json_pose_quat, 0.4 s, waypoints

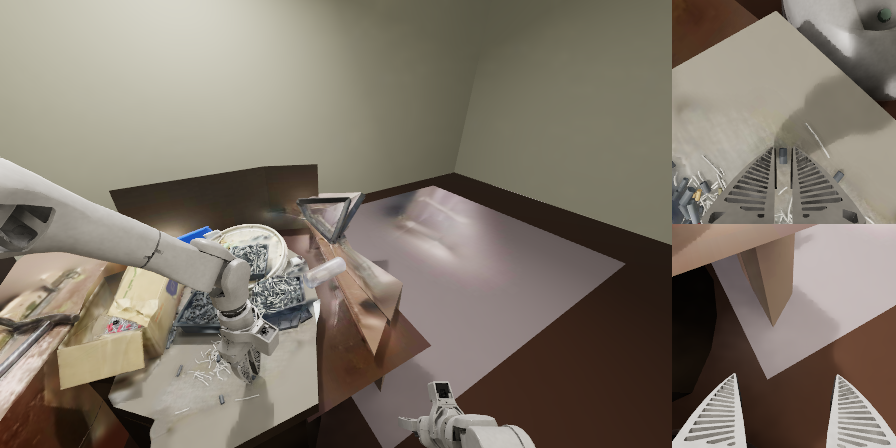R 432 -216 -153, 50 2 -87, 1 -100 -2, 119. L 460 244 16, 0 0 -100, -93 37 0, 20. Base. Camera 41 23 698, 87 1 -49, 1 -100 0
{"right": {"position": [0.432, -0.216, -0.153], "rotation": [0.011, -0.966, -0.001, -0.257], "gripper": 0.119}, "left": {"position": [0.460, 0.244, 0.016], "rotation": [0.000, -0.561, 0.828, -0.001], "gripper": 0.020}, "base": [0.000, 0.000, 0.000]}

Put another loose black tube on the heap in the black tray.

{"right": {"position": [0.432, -0.216, -0.152]}, "left": {"position": [0.460, 0.244, 0.015]}}
